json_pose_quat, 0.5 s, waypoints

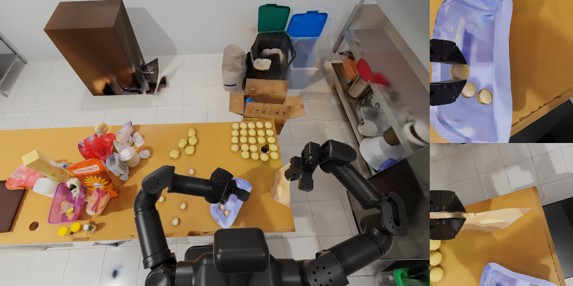R 393 -312 240, 0 0 -100, 27 96 0, 9. L 346 3 68, 0 0 -100, -83 56 0, 27. Camera 53 54 1228, 49 0 -87, -4 -100 -2
{"right": {"position": [0.393, -0.312, 0.240], "rotation": [0.001, 0.137, 0.991, -0.001], "gripper": 0.009}, "left": {"position": [0.346, 0.003, 0.068], "rotation": [0.000, 0.469, -0.883, 0.002], "gripper": 0.027}}

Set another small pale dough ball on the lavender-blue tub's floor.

{"right": {"gripper": 0.000}, "left": {"position": [0.344, 0.005, 0.026], "rotation": [0.002, 0.468, -0.884, 0.001], "gripper": 0.020}}
